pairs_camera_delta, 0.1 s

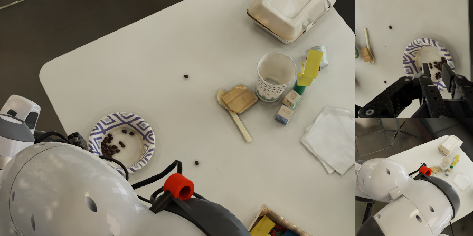R -186 80 1029, 55 16 82, -79 44 44, 24. Camera 1131, 0 -40 -92

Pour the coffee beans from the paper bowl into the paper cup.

position x=-23 y=-7 z=+32 rotation rx=+1.4 ry=+3.7 rz=-4.3 grip=+1
